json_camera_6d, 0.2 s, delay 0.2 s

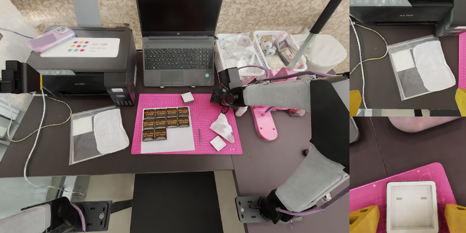R 230 -82 668, 15 -9 98, 96 25 -12, 63. L -369 -73 318, -5 1 100, 100 -3 5, 94. Camera 562, 2 -48 -88
{"right": {"position": [0.230, -0.082, 0.668], "rotation": [0.231, -0.965, -0.123, 0.961, 0.245, -0.124], "gripper": 0.063}, "left": {"position": [-0.369, -0.073, 0.318], "rotation": [-0.033, -0.999, 0.011, 0.998, -0.032, 0.049], "gripper": 0.094}}

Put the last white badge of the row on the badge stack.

{"right": {"position": [0.230, -0.080, 0.671], "rotation": [0.230, -0.966, -0.118, 0.962, 0.244, -0.121], "gripper": 0.063}, "left": {"position": [-0.369, -0.073, 0.318], "rotation": [-0.032, -0.999, 0.011, 0.998, -0.032, 0.048], "gripper": 0.094}}
